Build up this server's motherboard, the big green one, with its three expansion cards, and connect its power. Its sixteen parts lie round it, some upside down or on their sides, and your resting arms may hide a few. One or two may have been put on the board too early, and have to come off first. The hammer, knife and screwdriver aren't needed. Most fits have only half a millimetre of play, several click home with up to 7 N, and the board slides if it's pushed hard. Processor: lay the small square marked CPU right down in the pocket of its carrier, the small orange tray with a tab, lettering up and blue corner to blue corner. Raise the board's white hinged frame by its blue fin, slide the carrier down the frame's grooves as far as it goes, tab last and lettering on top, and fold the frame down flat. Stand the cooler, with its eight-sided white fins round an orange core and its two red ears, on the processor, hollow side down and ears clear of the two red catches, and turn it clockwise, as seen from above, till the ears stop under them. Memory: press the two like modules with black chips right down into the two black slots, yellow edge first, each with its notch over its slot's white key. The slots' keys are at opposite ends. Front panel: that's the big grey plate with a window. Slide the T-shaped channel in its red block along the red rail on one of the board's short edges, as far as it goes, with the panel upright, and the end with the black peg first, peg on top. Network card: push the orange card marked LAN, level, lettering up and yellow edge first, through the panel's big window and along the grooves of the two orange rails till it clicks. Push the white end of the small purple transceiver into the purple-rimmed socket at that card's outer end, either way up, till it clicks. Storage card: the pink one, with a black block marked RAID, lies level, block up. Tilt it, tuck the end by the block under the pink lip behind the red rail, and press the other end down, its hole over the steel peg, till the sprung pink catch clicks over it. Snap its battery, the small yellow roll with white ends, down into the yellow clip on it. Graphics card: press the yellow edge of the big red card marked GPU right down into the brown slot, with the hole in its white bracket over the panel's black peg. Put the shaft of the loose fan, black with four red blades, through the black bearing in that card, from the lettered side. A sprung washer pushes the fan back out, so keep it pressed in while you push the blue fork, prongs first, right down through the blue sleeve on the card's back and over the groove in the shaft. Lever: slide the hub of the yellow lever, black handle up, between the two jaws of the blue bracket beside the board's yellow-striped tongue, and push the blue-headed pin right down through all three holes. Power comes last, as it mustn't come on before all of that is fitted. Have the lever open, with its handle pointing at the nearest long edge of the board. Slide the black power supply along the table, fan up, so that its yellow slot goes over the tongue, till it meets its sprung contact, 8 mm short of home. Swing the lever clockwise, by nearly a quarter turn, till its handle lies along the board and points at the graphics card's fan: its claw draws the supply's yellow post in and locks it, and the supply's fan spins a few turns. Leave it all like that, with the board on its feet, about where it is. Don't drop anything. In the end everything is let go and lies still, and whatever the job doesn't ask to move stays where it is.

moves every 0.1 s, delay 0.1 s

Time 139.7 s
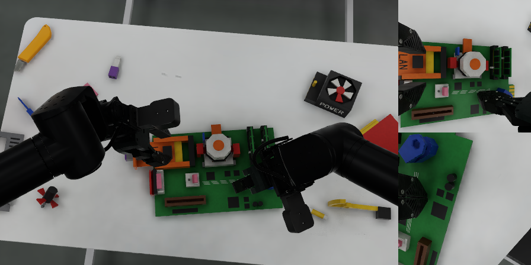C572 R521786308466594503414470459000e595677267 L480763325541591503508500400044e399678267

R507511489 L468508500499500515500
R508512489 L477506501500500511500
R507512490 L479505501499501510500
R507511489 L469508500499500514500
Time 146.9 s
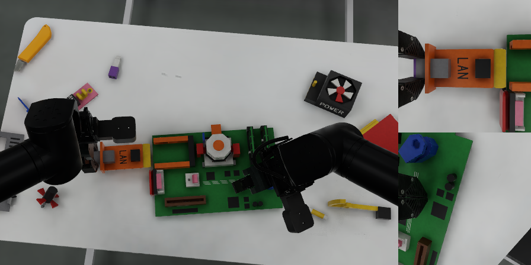C572 R521786308466594503414470459000e595677267 L434782324499600498508498400028e397675266

R507512489 L502490505
R508512489 L501498502
R508511490
R507511490
R507511489
R508512489
R507512489
R507511490
R506506492499499498500 L486497499501500501490
R504501494 L471493497
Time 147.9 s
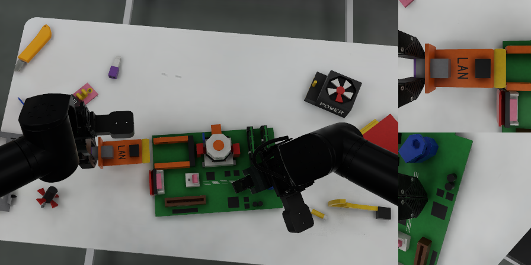C572 R521786308466594503414470459000e595677267 L434777325500600500508500400028e394672266

R503497496499500499500 L463492496500500502490
R503487499 L467504497499500503490
R503477503501500500500 L471516498
R501478506 L476518496
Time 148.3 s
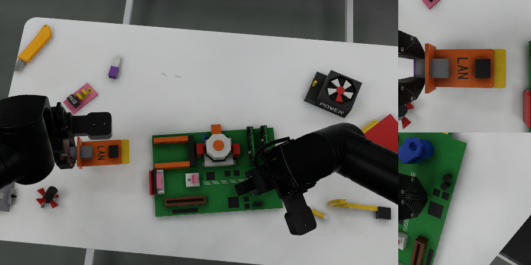C572 R523783306467595501413471459000e597676267 L422776324497600500507501400028e390669262

R505475503 L485522495499499502490
R508469500 L496526497
R507474503 L501522496
R502488503 L499514497
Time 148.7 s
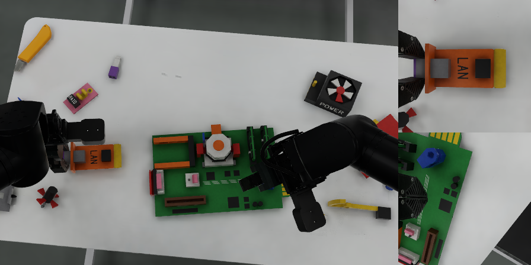C572 R525772307467594502414471459000e602672267 L417785324495600500507500400028e391671262

R501498501 L498511499
L500508498
L500504497
L500502498500500500517
